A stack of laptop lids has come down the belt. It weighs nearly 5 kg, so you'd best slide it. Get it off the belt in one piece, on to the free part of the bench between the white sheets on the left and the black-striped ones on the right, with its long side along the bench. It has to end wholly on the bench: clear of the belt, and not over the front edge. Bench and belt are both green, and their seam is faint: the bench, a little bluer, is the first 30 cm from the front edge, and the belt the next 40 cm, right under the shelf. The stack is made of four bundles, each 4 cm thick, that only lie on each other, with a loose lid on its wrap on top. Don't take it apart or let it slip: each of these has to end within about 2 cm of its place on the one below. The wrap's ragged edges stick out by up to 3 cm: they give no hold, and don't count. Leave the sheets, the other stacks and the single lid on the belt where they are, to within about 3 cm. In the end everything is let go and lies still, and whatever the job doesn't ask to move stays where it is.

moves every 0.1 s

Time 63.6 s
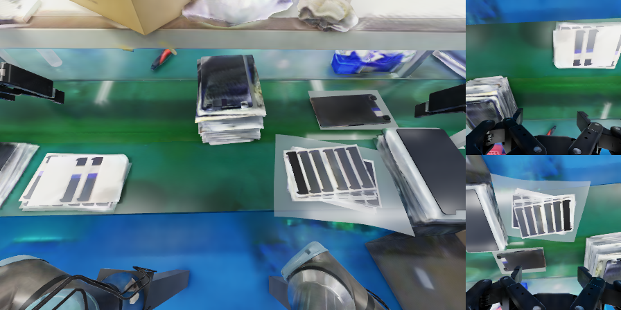C560 R597565305503587549400499507087 L412567316501588547400498505087

R498504503500499500460 L502505503500499498460
R495508506501498500460 L504510506499498497460
R493511508501496500460 L506515509499497495460
R491514510502496500490 L506518511499496494490
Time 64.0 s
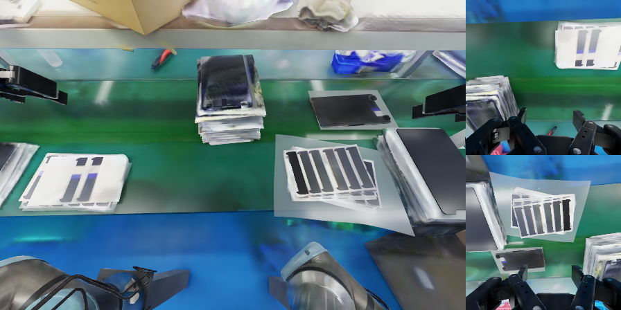C560 R596566306502587549400499506065 L413569317502588547400500504070

R490515511502495501460 L507520512499495493460
R490516512502495501460 L507520512499495493460
R491515511502495501460 L507519511499495493460
R491515511501495500460 L507519511499496494460
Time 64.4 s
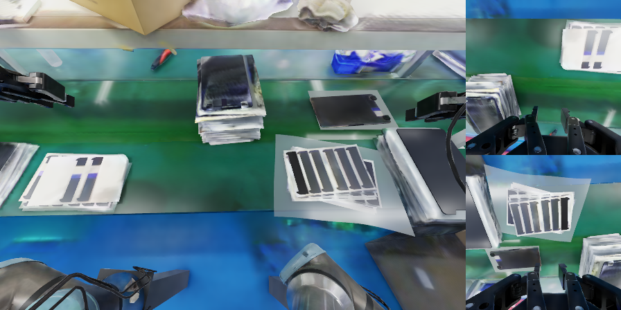C560 R593570308499586551400498502026 L415574319505588546400506500035

R490516511501495500466 L507520511499496494460
R490516511501495500480 L507520512499496494470
R490516512502495500492 L507521512499495493485
R490516512502495501493 L507521512499495493492
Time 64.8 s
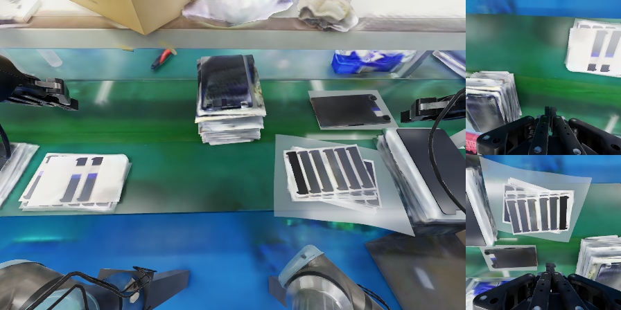C560 R591573311497586551400498498000 L417579322508589546401511496002

R490516512502494501500 L507521512499495493500
R490516512502494501500 L507521512499495493500
R492513509501495500500 L506517510499496495500
R491513509501496500500 L506517510499496495500
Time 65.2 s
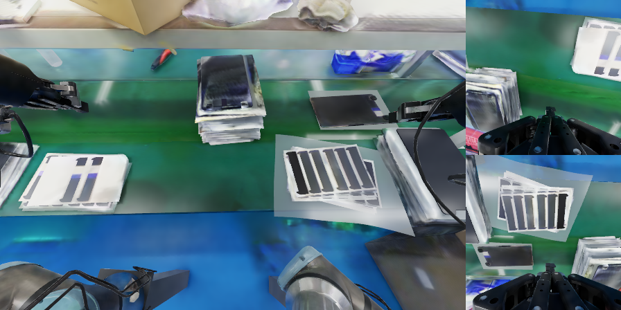C560 R589577313494585553400498493000 L418583325511588545402517492000

R491514510501496500500 L506517510500496494500
R491515511502495500500 L506518510500496494500
R490516511502495501500 L507520511499495493500
R490516512502495501500 L507520511499495493500
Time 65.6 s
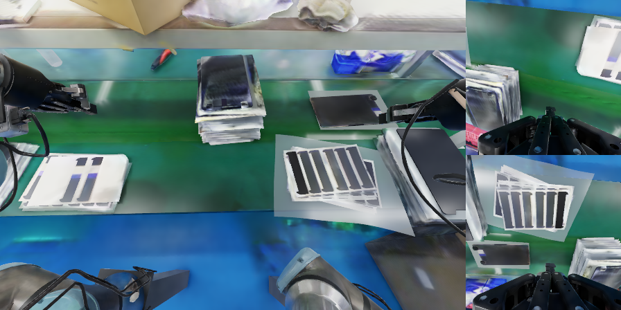C560 R587580316492584553401498489000 L420587327514588546403521489000

R490516512502495501500 L507521512499495493500
R490516512502495501500 L507521512499495493500
R490516512502494501500 L507521512499495494500
R489516511502494500500 L507521512499495493500
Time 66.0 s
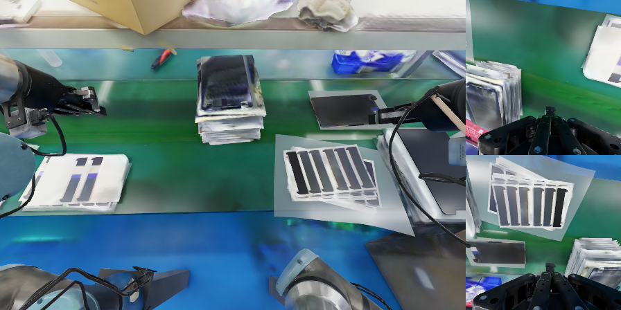C560 R584584318490583554401497485000 L422592330517587546405527485000

R489516511501494500500 L507521512499496493500
R489516511501494500500 L507521512499496493500
R489517512501495501500 L507521512499496493500
R489517512502495501500 L507521512499495493500
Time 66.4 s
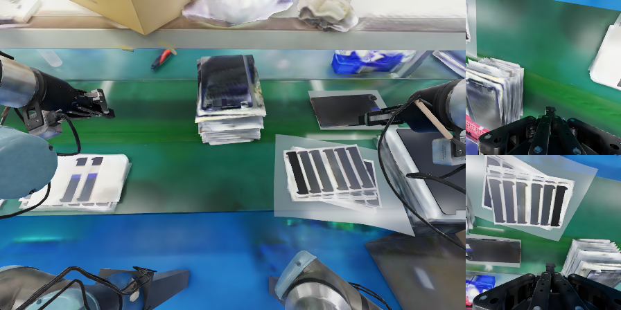C560 R582588321487583555402497481000 L423597333521587545407532481000

R490515511502495501500 L507519511499495494500
R490515511502495501500 L507519511499495494500
R490515511502495500500 L507519511498495493500
R490516511502494500500 L507520511498496493500
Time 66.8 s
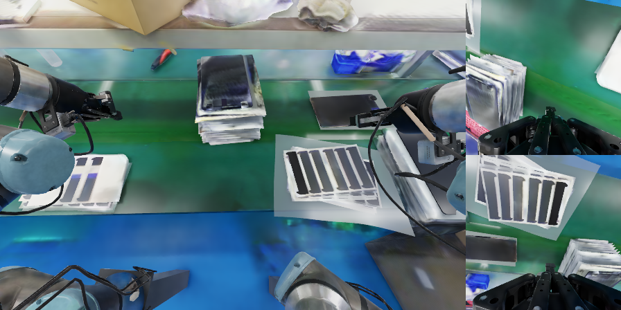C560 R580592324484582555403497477000 L425602336523586546410537477000

R490516512502494500500 L507520511498496493500
R490517512502494501500 L507520512498496493500
R489517512502494501500 L507521512498495493500
R490515511501495501500 L506518511498496493500
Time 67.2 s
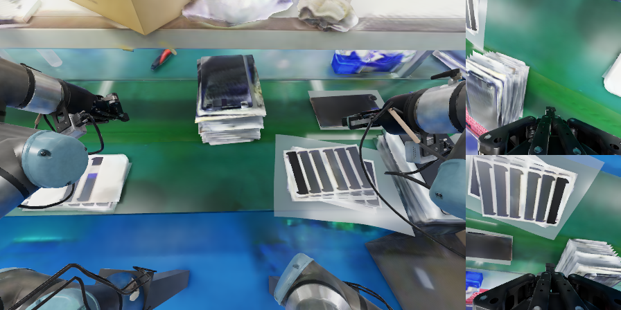C560 R577596326481581556404497472000 L427607338527585545413541474000

R490515511501495501500 L506519511498496493500
R490515511501495501500 L506519511498496493500
R490516511502495501500 L507519511498496493500
R489517511502494501500 L507520512498495493500
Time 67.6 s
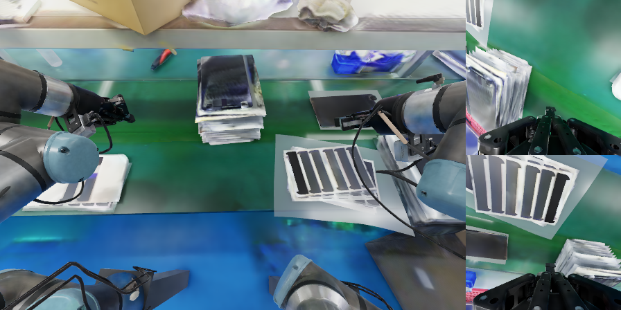C560 R575599329478580556405496468000 L429611341530584544416546470000

R489517512502494500500 L507520512497495492500
R489517512502494500500 L507520512497495492500
R491514510501495500500 L506517510498496494500
R491514510501495501500 L506517510498496494500
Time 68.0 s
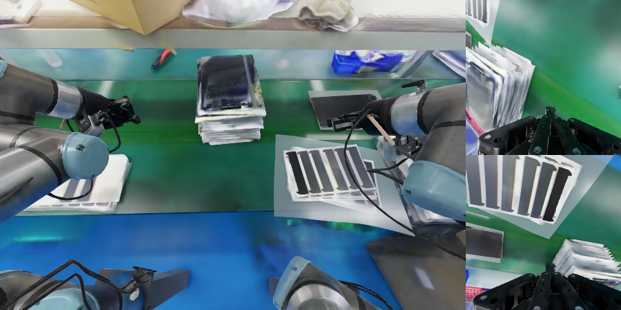C560 R572603332475579556407497464000 L430616344534583544421550466000

R491514510501495501500 L506517511497497494500
R490515511502495501500 L507518512497496493500
R489516511502495501500 L507519512496496492500
R489517512502494501500 L507519513496496492500
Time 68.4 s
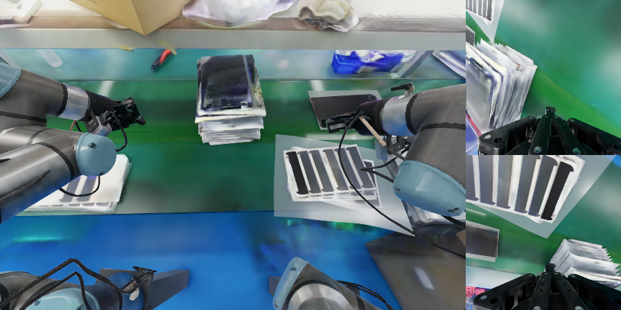C560 R570607334472578556408496460000 L432620346537582543424554462000

R489517512502494501500 L507518513496496492500
R489517512502494501500 L507518514496496492500
R489518512502494501500 L507518514496496492500
R488518512502494501500 L508518514495496492500
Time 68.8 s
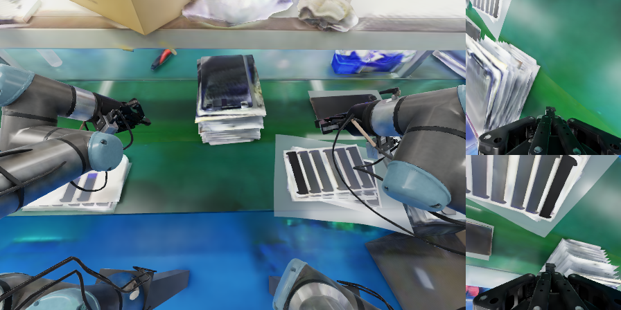C560 R568610337470577556410496456000 L433624349541581541429557459000

R488518512502494501500 L508519514495496492500
R488518512502494500500 L508519514495496492500
R489516511501495500500 L507517513495496493500
R489516511501494500500 L507516513495496493500
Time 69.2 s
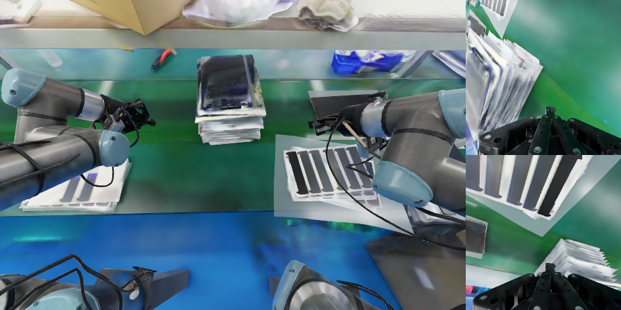C560 R565615340466576555413497451000 L436629352545580539435560453000

R489516512501494501500 L507516514494496493500
R489517512502494501500 L507517515494497493500
R489517513502494501500 L507517515493497493500
R489517513502494501500 L507518515493497492500
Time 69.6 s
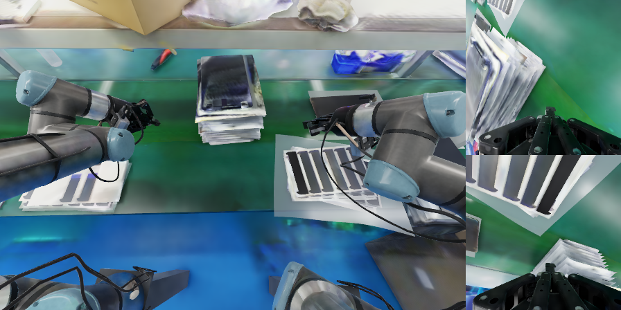C560 R563618342463575554415497448000 L437633355548579537439561449000

R491514510502495501500 L505514512495497494500
R491514510502495501500 L505514512494497494500
R490515510502495501500 L506514513494497494500
R489516511502495501500 L506515514493497494500
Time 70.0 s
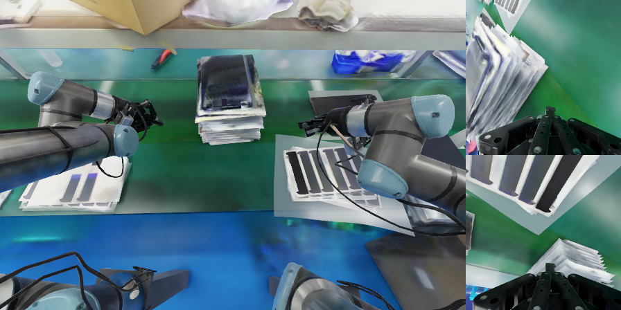C560 R560622345460574554417497444000 L439637359552578534444561444000

R489517512502494501500 L507516515492497494500
R488518512502494501500 L507517515491497494500
R491514509501495500500 L506513511493497495500
R491513510501495500500 L506513512492497495500
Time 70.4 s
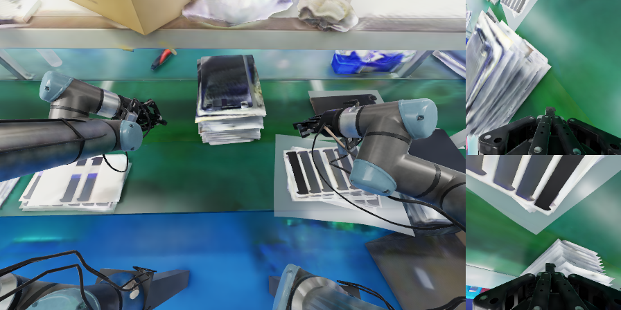C560 R558626347457573553420497440000 L440640362555578530448560439000

R491513511501495500500 L506513512492498495500
R490515512502494501500 L506514514491498495500
R489516513502494501500 L506515515490498495500
R490516512502494501500 L506514514490497495500
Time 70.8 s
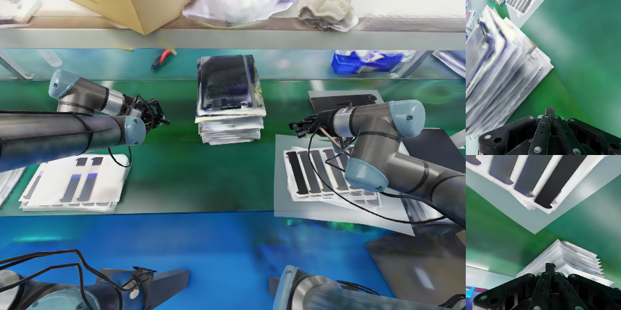C560 R556630350455572552423497436000 L442644365558577525452558434000

R490516512502494501500 L506514515490497496500
R489516512502494501500 L507514515489497496500
R489516513502494501500 L507514516489497496500
R489517513502494501500 L507514516488498497500
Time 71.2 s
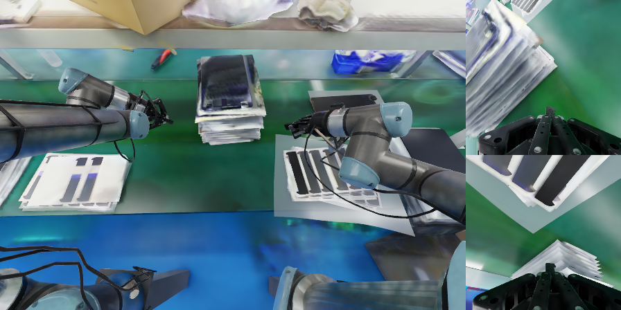C560 R553634353451571551426497433000 L444647368560577520455553428000

R490515512502495501500 L506513514489498497500
R490515511502495501500 L505512514490498498500
R491514511502495501500 L505511513490498498500
R491513510502495501500 L505510513490498499500
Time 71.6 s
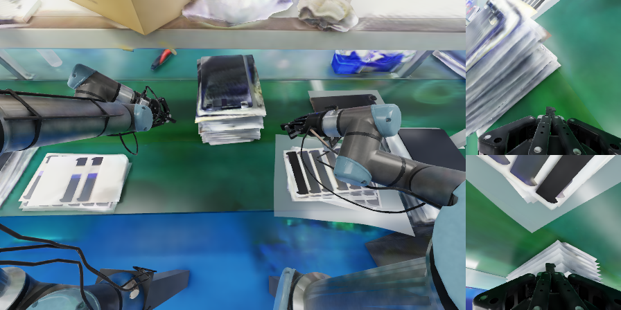C560 R551638355449570549429498430000 L445650372562578514458547423000

R492512510501495500500 L505509512491498499500
R492511509501496500500 L504509511491499499500
R493510508501496500500 L504508510492499499500
R494508507501497500500 L504507508493499499500
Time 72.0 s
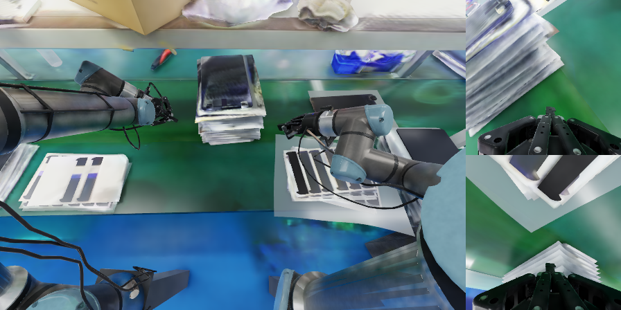C560 R549641357447570548431498427000 L446652374562578509459542419000

R495507507501497501500 L504506508494499500500
R495507506501497501500 L503505507494499500500
R495506506 L503505507495499500500
R496506505 L503505506495499500500
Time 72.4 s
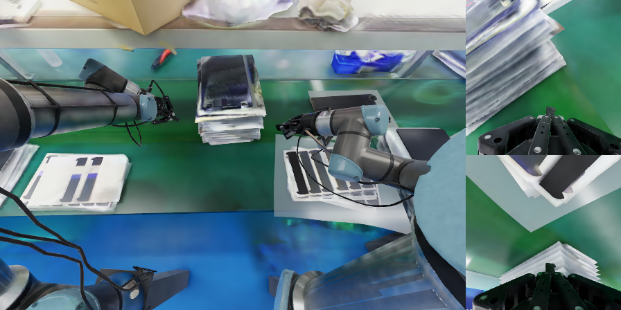C560 R548642359445569547433498426000 L447653376562578506460538417000

R496506505501498500500 L503504506495499500500
R496505505 L503504505496500500500
R497505504501498500500 L503503505496500501500
R497504504 L503503505497500501500
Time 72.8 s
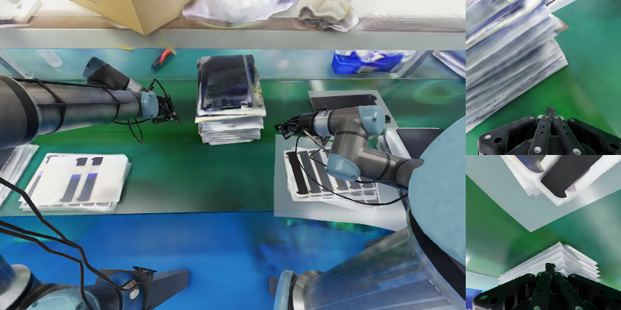C560 R547644360445569547434498425000 L447654377562578503460535415000

R497503504 L502503504497500501500
R497503503501498500500 L502503504
R497503503 L502503503497499500500
R498503503 L502503503
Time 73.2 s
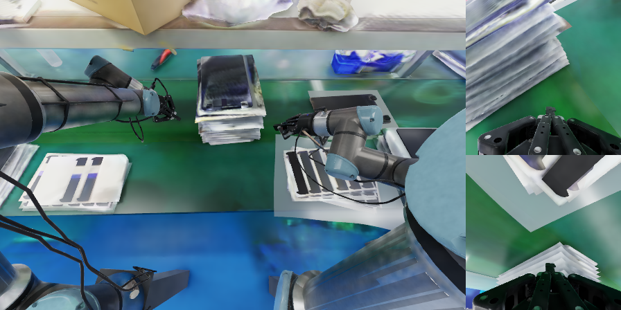C560 R546645360444568547435499424000 L448655378562579502460533414000

R498503503 L501503503497499500500
R498503503 L502502503
R498502503501499500500 L502502503
R498502503 L502502504497500500500
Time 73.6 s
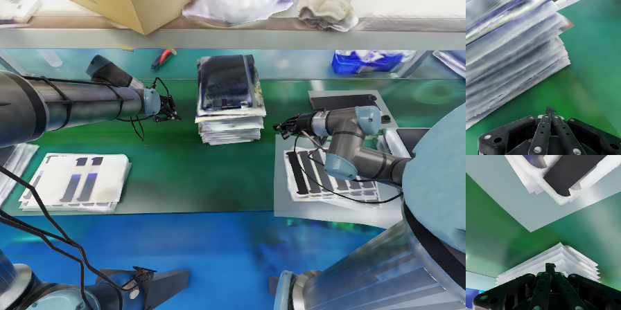C560 R546645361444568547435499424000 L448655379562579500461531414000

R498502503501498501500 L502503504
R498503503 L502503504
R498502503 L501502503498500500500
R498502502 L501502502
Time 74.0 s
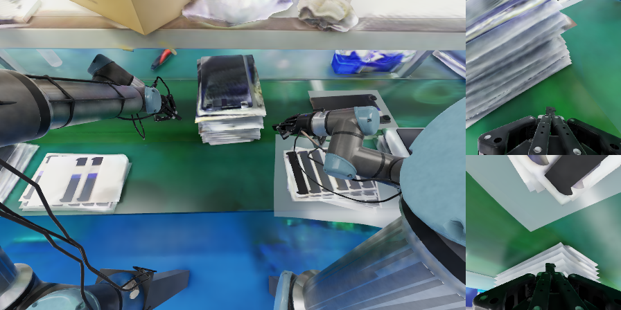C560 R545646361443568546436499423000 L448656380562579499461530413000

R499501502
hold
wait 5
R498504503500499500500 L505501503498501500500
R495508506 L509503507496501499500
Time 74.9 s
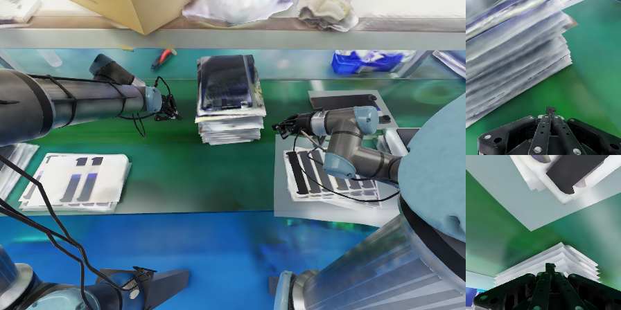C560 R545646362442567546437499422000 L449656380562579498461529413000

R493512508500498499500 L513504510494502499500
R491515510 L516505512493502498500
R491515510500497499500 L516505513493502498500
R491516511 L517505513493502498500
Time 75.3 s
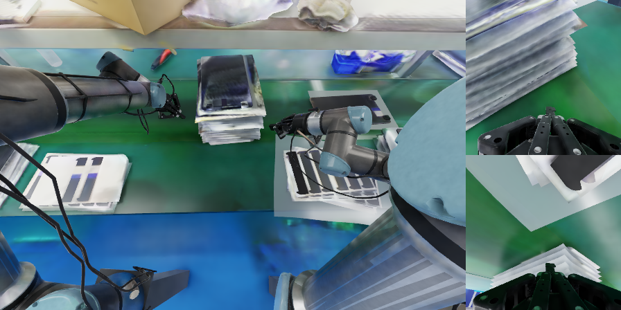C560 R543649364442568545438499421000 L452657383563578493460524412000

R491517511499497500500 L517505513493502498500
R491517512 L518506514492503498500
R491518512500497500500 L518506514492503498500
R492516511 L517505513493503498500
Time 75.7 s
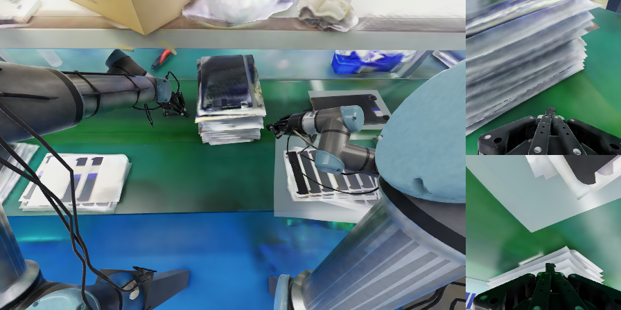C560 R541653367441568543440499420000 L456659386564576487458519411000

R491516511500497499500 L517505513493503499500
R491515511 L517505513493503499500
R491515511500497499500 L517506514492503499500
R491515511 L518506514492503499500
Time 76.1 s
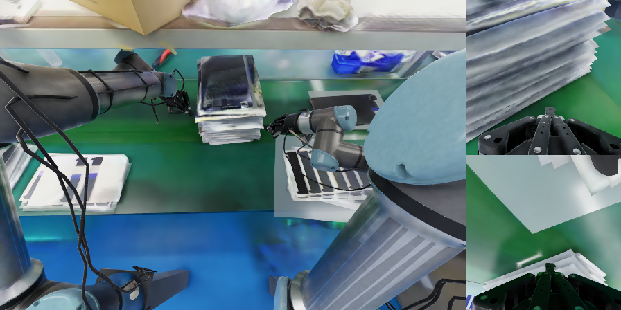C560 R538657370440568542442499418000 L460660389564574480456514411000

R492514511500497499500 L517506513492503499500
R492513511 L517505513492503500500
R492511511500497500500 L517505513492503500500
R491510511 L518505514491503500500
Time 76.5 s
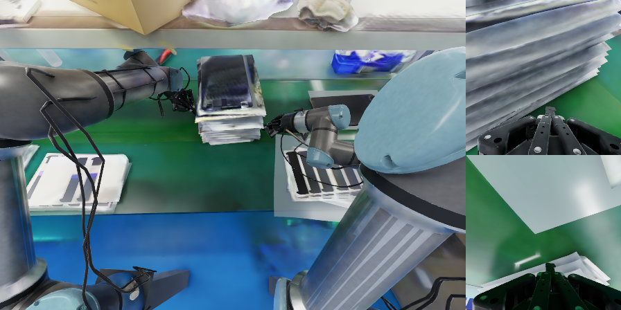C560 R536660372439568541444500417000 L464661393564572474454509411000

R491509511500497500500 L518505514491503500500
R491508510 L517505513492503500500
R490506507 L516504510494502500500
R488504504 L516503507496502500500
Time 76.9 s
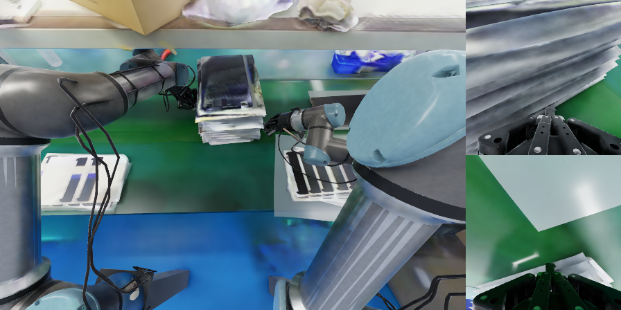C560 R534662375439568540446500416000 L469662396563570468452503412000

R488502501 L514501504
R489501500 L512500503
R492500498 L508499502
R494500497 L505499501
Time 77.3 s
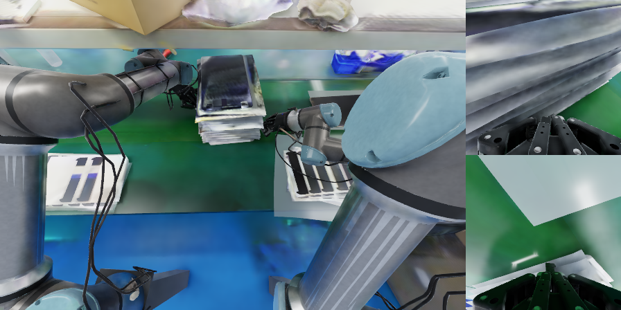C560 R531662375438568539446500416000 L471662397563570466452501413000

R495499495 L503499501
R496499493 L501499501
R495499492
R495498491 L499498501500501500500
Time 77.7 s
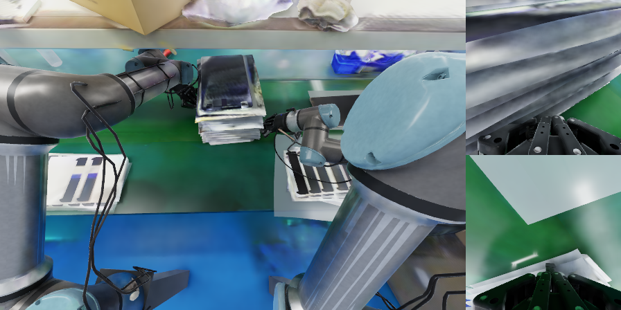C560 R530662374438568539446500416000 L472662397563570466451501413000

R494498490 L499498501
R494498489 L498498501
R491498486 L498499501500502500500
R488499483 L498500501
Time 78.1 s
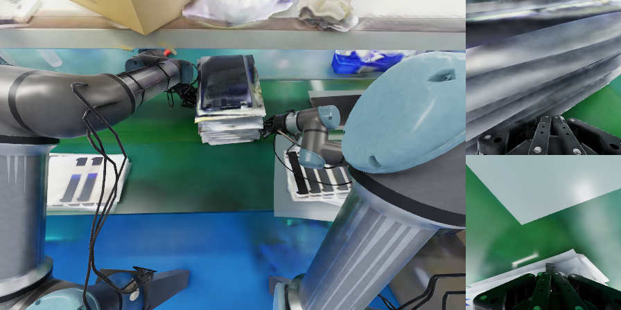C560 R529662372439568540446500416000 L472662397563570465451501413000

R485499481 L497500502500503501500
R483499480 L497500502
R481499478 L497500502500503500500
R480499478 L498500503
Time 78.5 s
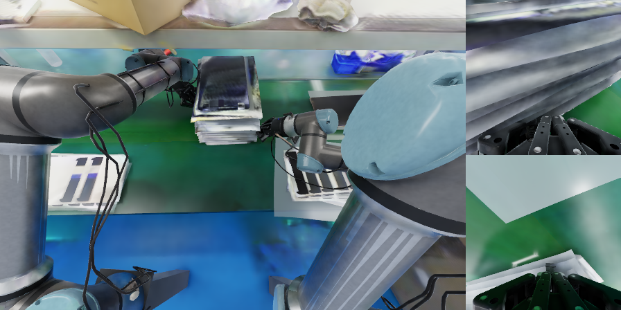C560 R527661368439568540446501416000 L471662398562570464449501414000

R483500480 L499500502500503500500
R500500500500500500500 L500500500500500500500
hold
R505500505 L499500499
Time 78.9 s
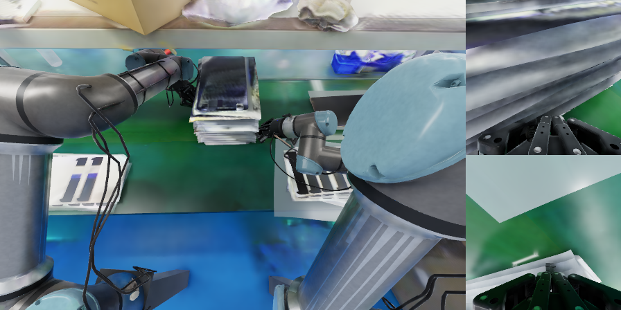C560 R526661367439568540446501416000 L471662398561570463448501415000

R505500506 L499499499
R509498503 L498497499
R512498505 L498497499
R510498503 L498496500
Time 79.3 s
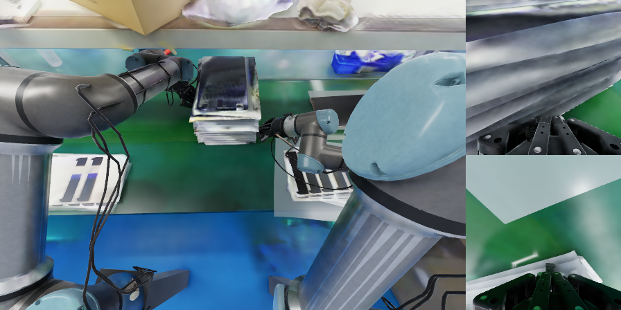C560 R527661368439568540446501416000 L471662398561570463448500415000

R508498503 L499496500
R505498502 L499497500
R503499501 L499497500
R502499501 L499497501
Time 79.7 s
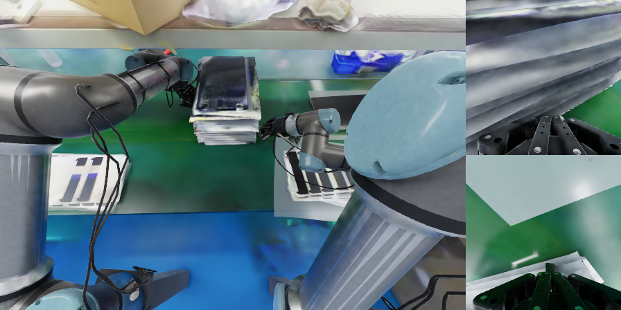C560 R529661369439568540446501416000 L471662397561570463448500414000

R502499500 L499498501
L499498501
hold
hold
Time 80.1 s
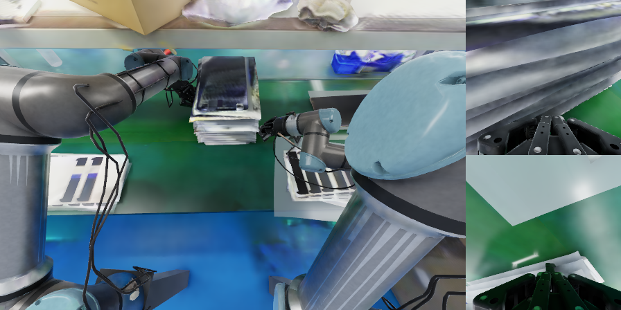C560 R529661369439568540446501416000 L470661398562570464448501414000

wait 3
R498503502 L498501501
R497504504 L497501503
R495504504 L496501503
R493503504 L495501503
R493502502 L495503502
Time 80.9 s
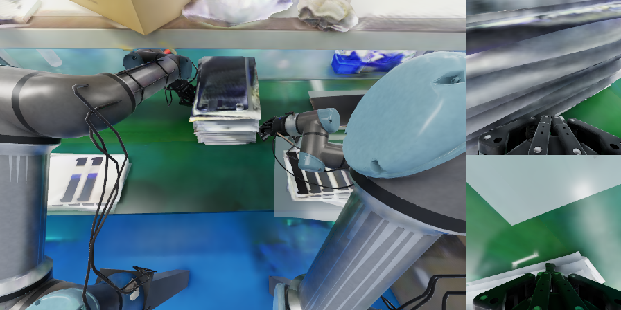C560 R529661369439568540446501416000 L470660398562570464449501414000

R493501500 L495503501
R493500499 L494503501
R493499498 L493503502
R492499497 L491503502499501500500
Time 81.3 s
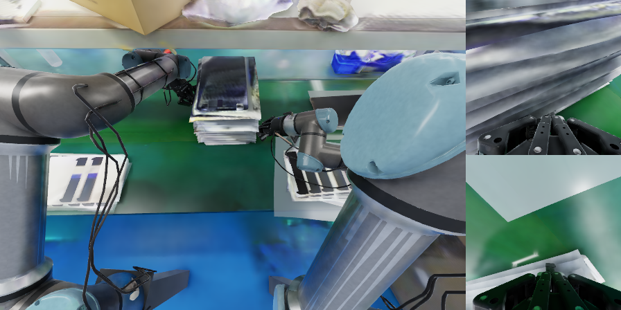C560 R527661369439568540446501416000 L468661399562570464449501414000

R491499496500501500500 L490503503
R489498496 L488502503
R488498496500502500500 L487502504
R483498494 L486502505
